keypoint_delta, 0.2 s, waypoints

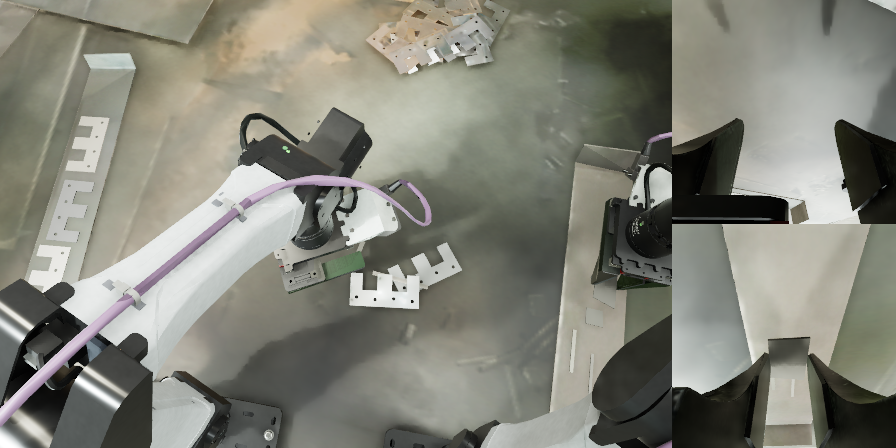R 381 642 151, 5 100 5, 97 -3 -25, 30. L -60 627 182, 6 100 6, 29 4 -96, 75. Camera 696, 0 94 34, 100 0 0

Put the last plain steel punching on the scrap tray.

R499495500509499502496499505 L533492484504504511521490523
